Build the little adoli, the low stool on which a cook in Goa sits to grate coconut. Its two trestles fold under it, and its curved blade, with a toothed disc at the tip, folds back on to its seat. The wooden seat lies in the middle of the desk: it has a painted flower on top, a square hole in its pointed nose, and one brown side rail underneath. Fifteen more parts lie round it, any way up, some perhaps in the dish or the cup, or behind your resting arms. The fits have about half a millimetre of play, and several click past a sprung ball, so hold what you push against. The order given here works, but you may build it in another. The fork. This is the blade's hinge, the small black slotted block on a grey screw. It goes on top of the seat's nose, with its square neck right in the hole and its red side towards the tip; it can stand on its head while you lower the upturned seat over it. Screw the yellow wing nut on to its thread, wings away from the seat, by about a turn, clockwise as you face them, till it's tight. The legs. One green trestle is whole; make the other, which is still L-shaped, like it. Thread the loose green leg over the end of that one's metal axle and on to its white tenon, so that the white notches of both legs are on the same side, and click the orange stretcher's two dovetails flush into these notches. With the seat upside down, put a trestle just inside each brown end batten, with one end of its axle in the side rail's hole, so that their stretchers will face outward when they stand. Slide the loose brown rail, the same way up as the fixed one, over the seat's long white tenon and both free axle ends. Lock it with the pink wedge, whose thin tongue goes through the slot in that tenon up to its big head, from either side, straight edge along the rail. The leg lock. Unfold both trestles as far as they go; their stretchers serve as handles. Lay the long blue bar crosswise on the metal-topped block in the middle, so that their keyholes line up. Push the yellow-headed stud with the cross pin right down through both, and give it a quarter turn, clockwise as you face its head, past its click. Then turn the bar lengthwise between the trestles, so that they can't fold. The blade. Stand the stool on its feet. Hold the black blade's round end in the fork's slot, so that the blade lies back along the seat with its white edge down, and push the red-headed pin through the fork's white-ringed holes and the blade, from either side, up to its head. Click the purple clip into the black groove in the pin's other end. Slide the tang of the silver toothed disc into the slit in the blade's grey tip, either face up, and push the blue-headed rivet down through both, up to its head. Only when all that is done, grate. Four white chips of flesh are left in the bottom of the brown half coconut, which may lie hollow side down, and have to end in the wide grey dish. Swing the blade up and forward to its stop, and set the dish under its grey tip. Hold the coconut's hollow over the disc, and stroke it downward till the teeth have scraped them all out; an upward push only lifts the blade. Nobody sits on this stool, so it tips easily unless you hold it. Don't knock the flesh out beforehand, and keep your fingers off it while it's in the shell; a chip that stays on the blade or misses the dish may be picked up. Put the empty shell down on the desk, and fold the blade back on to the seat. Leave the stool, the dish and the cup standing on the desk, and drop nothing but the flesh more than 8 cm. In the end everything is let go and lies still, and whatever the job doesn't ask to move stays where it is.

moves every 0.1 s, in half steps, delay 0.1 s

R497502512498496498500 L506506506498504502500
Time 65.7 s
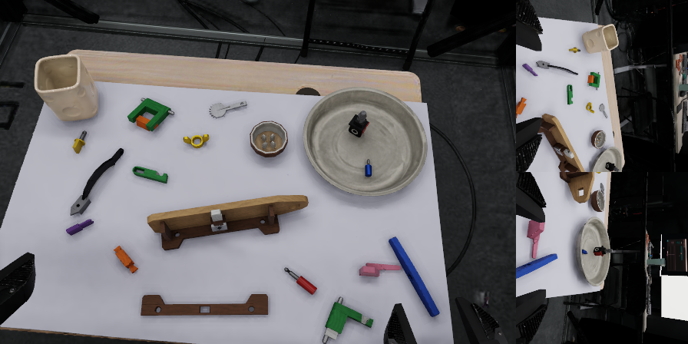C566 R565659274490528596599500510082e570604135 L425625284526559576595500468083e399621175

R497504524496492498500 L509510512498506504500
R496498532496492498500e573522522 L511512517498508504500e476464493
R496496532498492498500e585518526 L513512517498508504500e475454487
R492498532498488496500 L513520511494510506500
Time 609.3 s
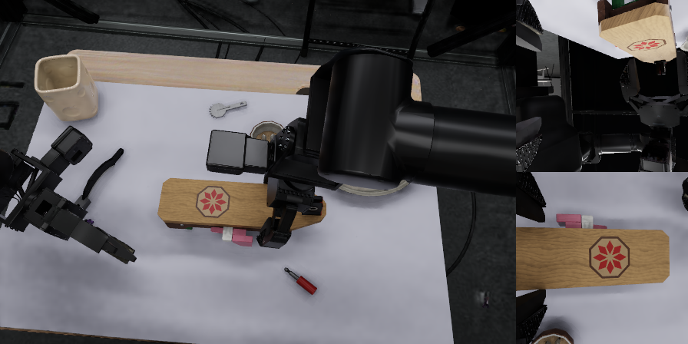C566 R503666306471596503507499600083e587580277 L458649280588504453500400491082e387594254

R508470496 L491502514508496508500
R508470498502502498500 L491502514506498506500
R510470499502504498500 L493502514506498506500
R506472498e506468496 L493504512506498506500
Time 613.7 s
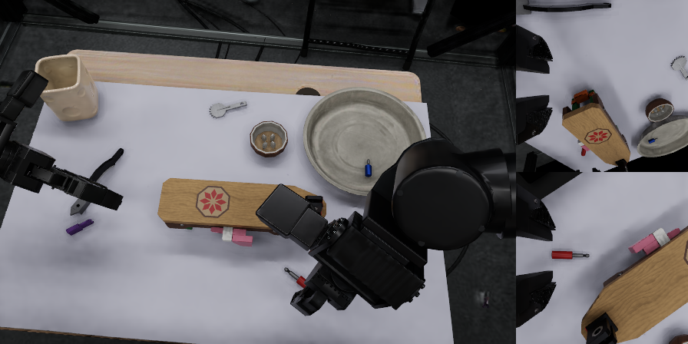C566 R524668277488599509561500579040e601566269 L441663309564576494566441453029e381584247

R506530490 L493500512508498506500
R504528490500504498500 L495500512506498506500
R504516494e506520498 L491504518509496510500
R502506494e506514498 L487508523511494515500
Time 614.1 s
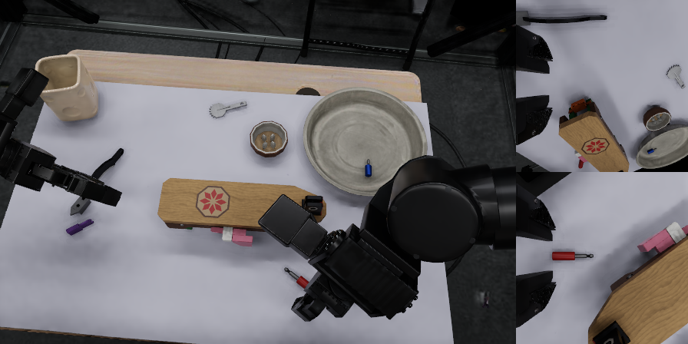C566 R525673275490599509563499577040e601569269 L439664312558581500571449452029e381583246

R500500500 L487506523513494515500
L489504521511496513500
L489506521511496513500
L487508523513496515500
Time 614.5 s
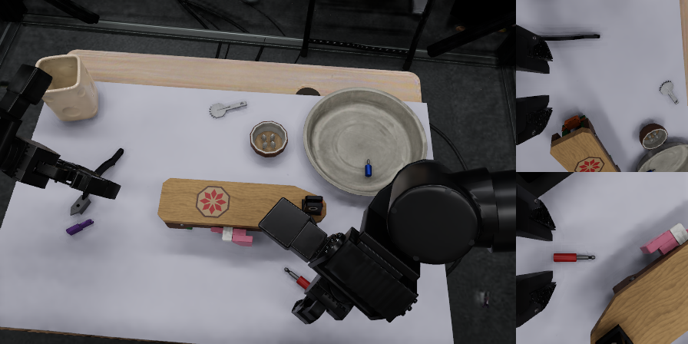C566 R525673275490599509563499577040e602571269 L437666317550586508577460451029e380583245

L487506521513496515500
L487506519511494513500
L491506518509496512500
L491506516507496510500
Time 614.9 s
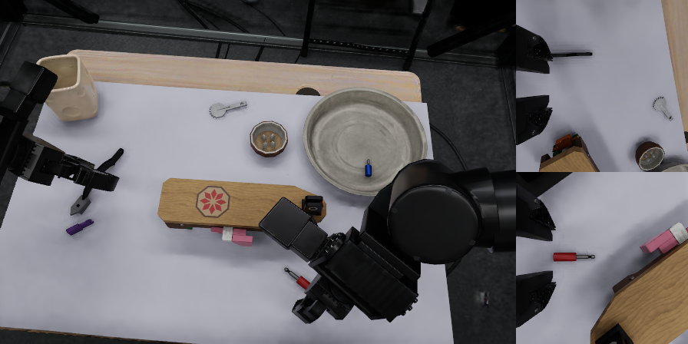C566 R525673275490599509563499577040e602571269 L434668322539590519583474451029e380583244

L493504516508498508500
L495504514508498508500
L495506512508498508500
L498504510506498508500
